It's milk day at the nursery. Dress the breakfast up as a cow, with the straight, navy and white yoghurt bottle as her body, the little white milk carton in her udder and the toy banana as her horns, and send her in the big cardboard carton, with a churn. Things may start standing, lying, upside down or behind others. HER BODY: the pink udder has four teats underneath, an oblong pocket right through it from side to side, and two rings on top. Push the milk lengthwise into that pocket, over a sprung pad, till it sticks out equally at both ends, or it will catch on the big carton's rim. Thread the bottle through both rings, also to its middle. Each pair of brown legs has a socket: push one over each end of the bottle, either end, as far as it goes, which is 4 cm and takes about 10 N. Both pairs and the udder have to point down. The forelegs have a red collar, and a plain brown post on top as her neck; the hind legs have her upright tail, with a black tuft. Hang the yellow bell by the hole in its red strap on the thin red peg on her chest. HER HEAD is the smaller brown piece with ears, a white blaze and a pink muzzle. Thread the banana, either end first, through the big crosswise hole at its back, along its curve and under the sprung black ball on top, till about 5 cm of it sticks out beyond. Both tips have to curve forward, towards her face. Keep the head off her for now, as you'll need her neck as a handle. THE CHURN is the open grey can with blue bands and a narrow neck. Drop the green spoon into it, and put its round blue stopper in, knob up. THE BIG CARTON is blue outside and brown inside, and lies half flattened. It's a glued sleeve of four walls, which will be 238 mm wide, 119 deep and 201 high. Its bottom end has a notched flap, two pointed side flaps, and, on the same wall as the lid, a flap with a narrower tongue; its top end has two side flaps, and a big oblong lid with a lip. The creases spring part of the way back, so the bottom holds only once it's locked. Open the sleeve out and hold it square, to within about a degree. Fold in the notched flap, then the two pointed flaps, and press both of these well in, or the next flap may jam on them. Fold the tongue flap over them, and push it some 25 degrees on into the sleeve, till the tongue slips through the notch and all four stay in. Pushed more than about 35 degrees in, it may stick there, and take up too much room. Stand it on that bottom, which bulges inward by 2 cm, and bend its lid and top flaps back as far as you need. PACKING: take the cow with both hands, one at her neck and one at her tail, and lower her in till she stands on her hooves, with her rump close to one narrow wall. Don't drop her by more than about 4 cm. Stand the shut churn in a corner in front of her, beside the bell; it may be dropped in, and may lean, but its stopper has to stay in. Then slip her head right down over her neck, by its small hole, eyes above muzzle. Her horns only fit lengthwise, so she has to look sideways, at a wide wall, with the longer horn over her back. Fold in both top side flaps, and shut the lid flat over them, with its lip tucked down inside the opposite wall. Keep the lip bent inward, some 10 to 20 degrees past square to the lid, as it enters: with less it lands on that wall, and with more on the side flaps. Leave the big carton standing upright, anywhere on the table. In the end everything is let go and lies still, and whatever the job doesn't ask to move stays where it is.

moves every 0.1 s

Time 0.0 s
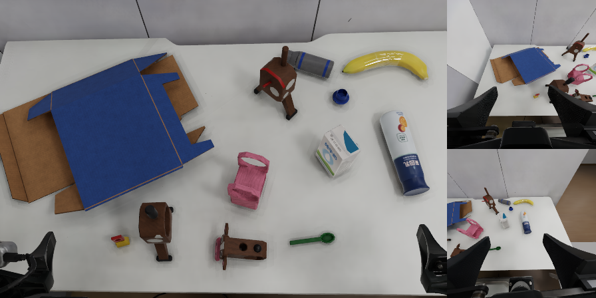C566 R572646286497553585600503502100 L419647286498559581600498504100

R500498505497496494485 L507496506496500493500
R499495509494492489485 L514492512492500487500
R498493513492488485492 L520488517489500481500
R498491515492486483500 L525485520489499479500
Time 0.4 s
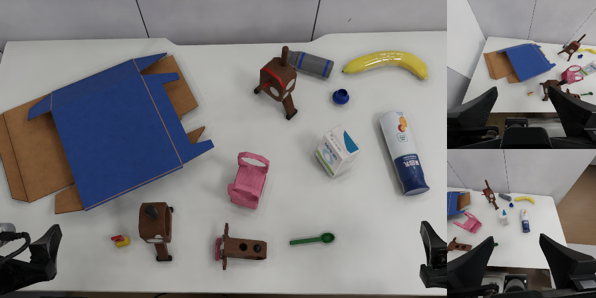C566 R572645288496560580599494510086 L422646289505567574599487505100

R499492517492485482500 L526485523489498478500
R499492519492485482500 L527486524488497479500
R499493520492485482500 L527488526487496479500
R498494521492485483500 L528490526487495480500
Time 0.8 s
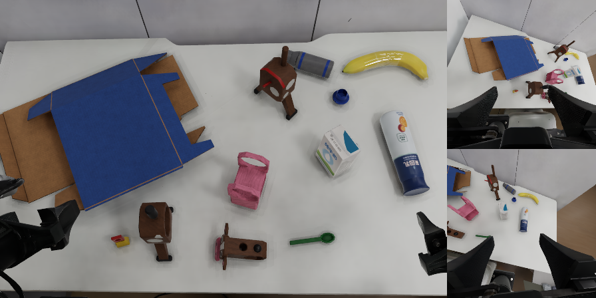C566 R571644293494570571594479528086 L430644296519576562594468511100

R497496522493484483500 L529492527486494481500
R496498522493484484500 L529493527486493482500
R495499523493483484500 L530495528486492483500
R495499524493483484500 L528497528486492485500
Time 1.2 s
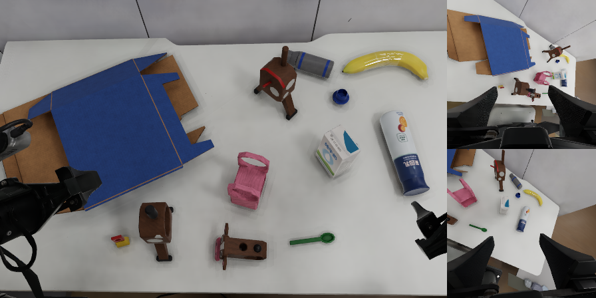C566 R569644300494578562582468547086 L438644304529582550586455525100

R494499524494482485500 L532500528485492485500
R493500524495482486500 L534502527483492485500
R492502525495482486500 L536505527482491485500
R491504526494482486500 L537508526482491486500
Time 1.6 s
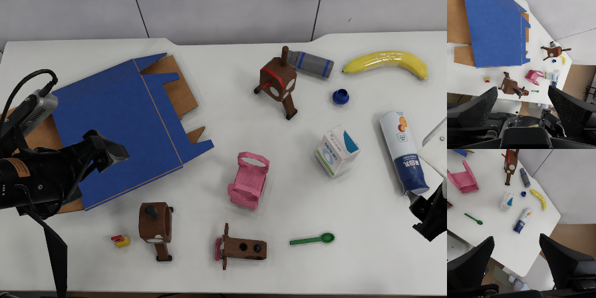C566 R567645307495584554566463565086 L448647311537586535576450542100

R491506526494482486500 L538511525482490488500
R491507526494481486500 L538513525482490489500
R490509525494481487500 L538517523481489490500
R490510525494481487500 L538518522482489490500
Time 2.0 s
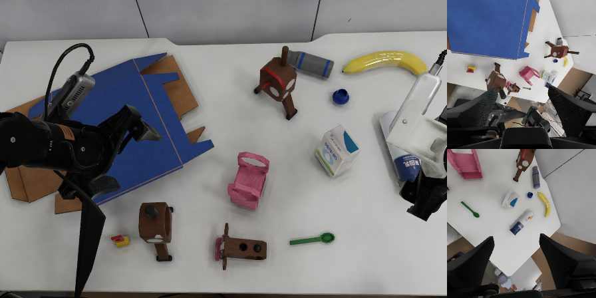C566 R563649314497590544546462580086 L459654318542589519566455560100

R493507519497486491500 L528513515487492493500
R493508518497486491500 L528514514488492494500
R491509519496485491500 L531517514486491495500
R492507517497487492500 L526515512488492495500
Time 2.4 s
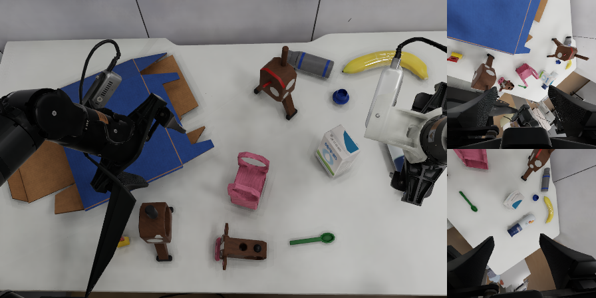C566 R561653318499593538532465588086 L466659321545589510560462570100

R492509517496487492500 L527518511487491496500
R491512518495485492500 L530521511486490496500
R492510516496487493500 L527518510488491496500
R492512515496486492500 L528521508487491497500
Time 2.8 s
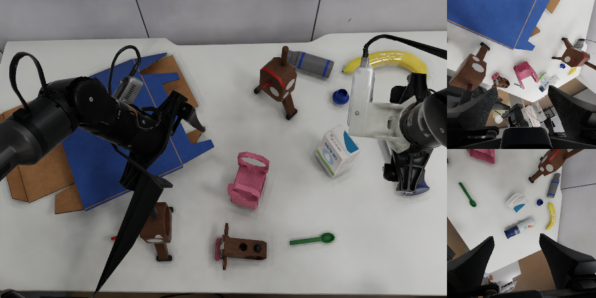C566 R558657323501595530514470594086 L475668323546589500551473582100

R490514516496485492500 L530524507486491497500
R492513515496487493500 L527522506488491498500
R491515515496485493500 L527525505487490499500
R489517516495484492500 L528528504486490499500
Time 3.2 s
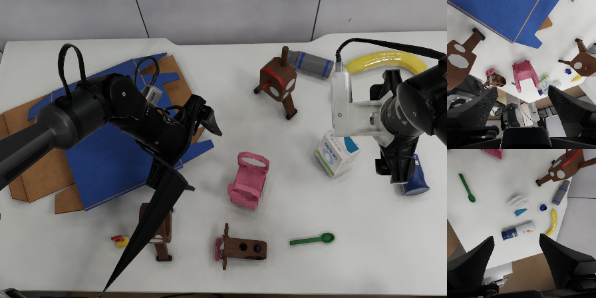C566 R555663327503597524499476597086 L482677324547588491543486589100

R491514514496486493500 L524523503488491499500
R490517514495485493500 L522522501489492499500
R488521515494483492500 L521521501490492500500
R487524515494481492500 L520520501491492500500
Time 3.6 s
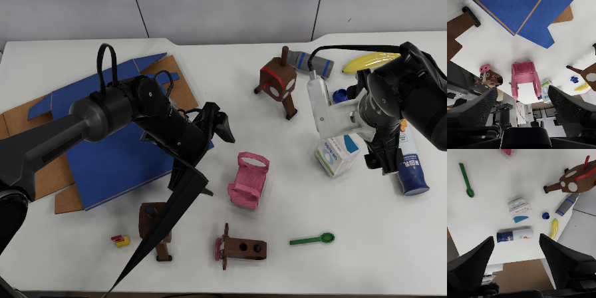C566 R551669331507598517481484597086 L488685323547587484536498593100

R489523513494482492500 L518518500492493500500
R491519511495485494500 L515515500493494500500
R494511509498490496500 L511509501495496500500
R495509507498492496500 L508504501497497499500
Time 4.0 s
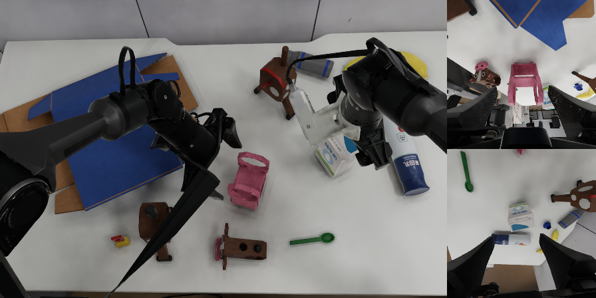C566 R548676333510599512467492594086 L491689323546587481532504595100

R496509506498492497500 L506501501
R496509506498492497500 L505500501
R497508505498493497500 L504500501
R496508505499493497500 L504501501
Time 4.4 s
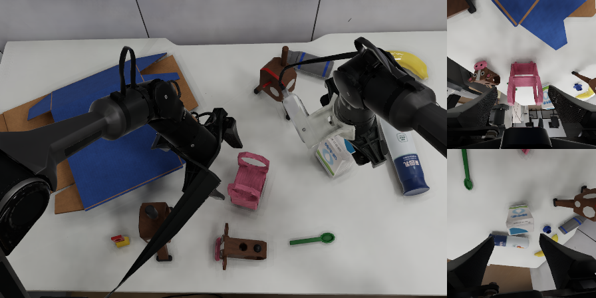C566 R547679334512599509461496592086 L491689323547586481531504595100

R496507505499493497500 L504501501
R496507505499493497500 L504501501
R497505505499495498500 L504500501
R499503504500496498500 L504501501
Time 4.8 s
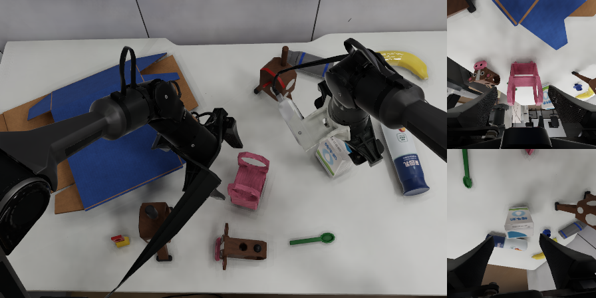C566 R546681335513599508457499590086 L491690323547586480531505595100

R500501504500497499500 L503500501
R500500503 L503500501
R500499503 L503500501
R500500502 L503500501
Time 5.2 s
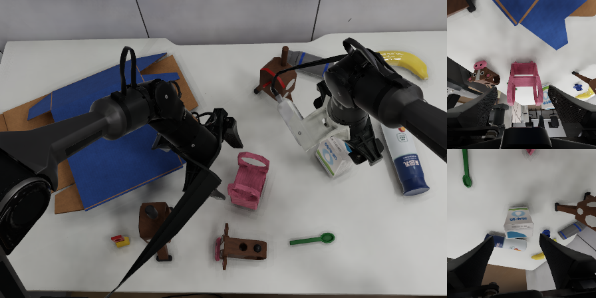C566 R546681335513599508456499590086 L491690323547586480531505595100

R500500502 L503500501
R500500502 L503500500
R500500502
R500500502
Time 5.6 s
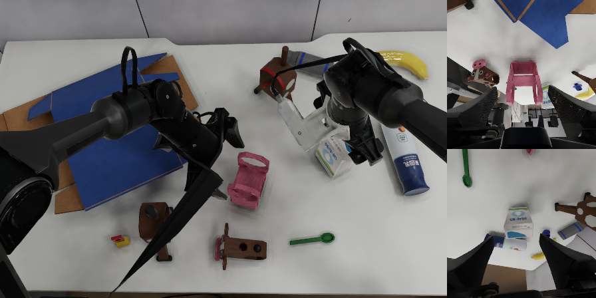C566 R546681335513599508456499590086 L492690323547586480531505595100

R500500502
hold
hold
hold
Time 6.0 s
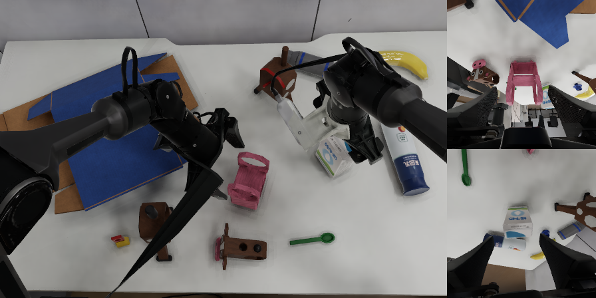C566 R546681336513599508455499589086 L492690323547586480530505595100

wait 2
R501506501 L503505500
R502513503501499500500 L507510499
R502518503 L509513499
R504520502500498500500 L510514499
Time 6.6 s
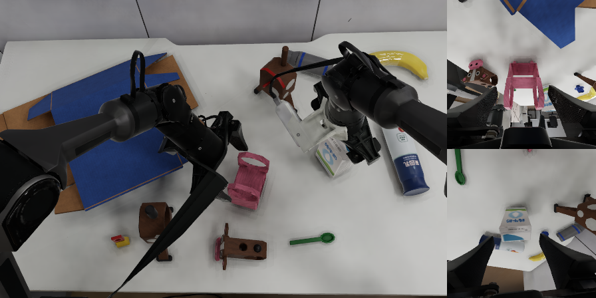C566 R545685337513599510453498588086 L494693322547586480530506595100

R504518501 L508513499
R504515500 L507511499
R505513500 L506509499
R505512499 L505508499
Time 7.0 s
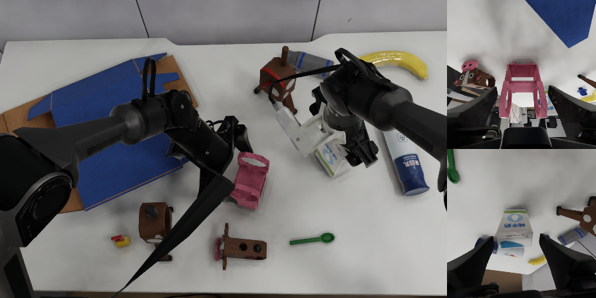C566 R545689337513599510451497587086 L497697322547586480529506596100

R505508499 L503506499
R505508499 L503505499
R505509499 L503505499
R504508498499501499460 L503506499
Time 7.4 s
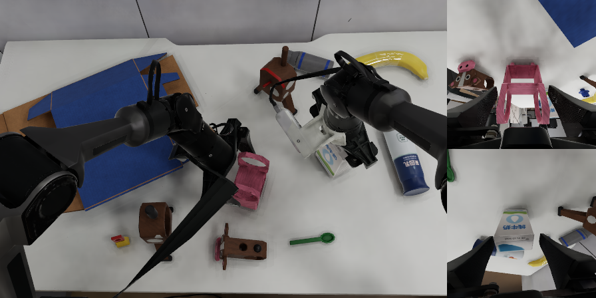C566 R546691338513599510451497587079 L498698322547586481529506596100

R504505498499501499460 L503507499
R504503498500501500460 L502504499501502500460
R503502498500501500460 L501502499501502500460
R503502498500501500460 L500501499501501500460
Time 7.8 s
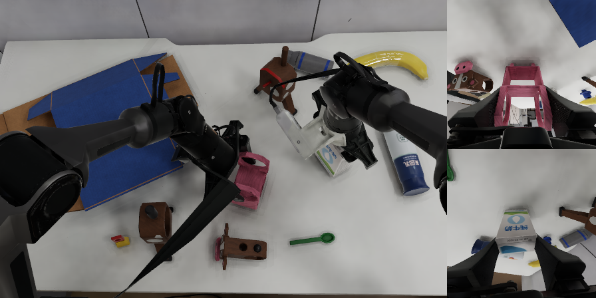C566 R546692337513599510451498587061 L499700322547586481529505595074

R503502498500502500460 L500500500501501500460
R503502498 L500500500501501500460
R503502498 L499500499501501500460
R503502498
R503502498
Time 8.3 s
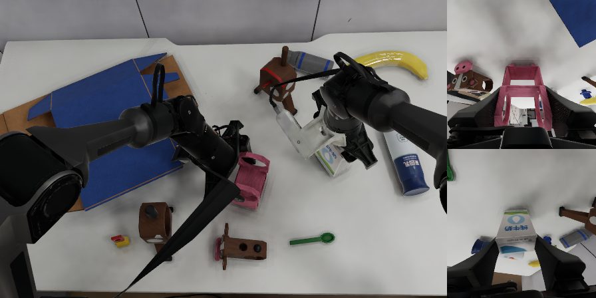C566 R546692337513599510451498587061 L499700322547586481529505595074

R503502498
R503502498
R503502499
R502502499
